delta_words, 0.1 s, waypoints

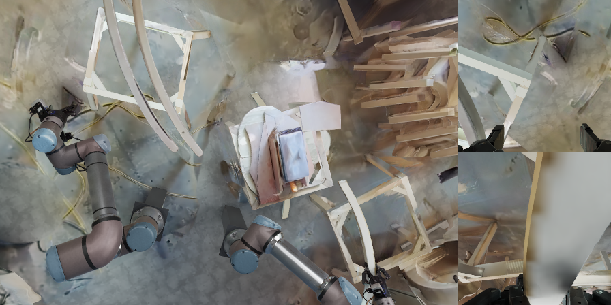R 865 1808 -820, -12 65 75, -99 -1 -15, 41. L -545 1680 -23, -6 91 41, -99 0 -16, 88. Camera 2325, 8 99 -13, 100 -8 0

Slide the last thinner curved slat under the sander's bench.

R left 1 up 4 near 2 tipaway 0 close 40 L right 0 tipaway 1 ccw 1 tipleft 1
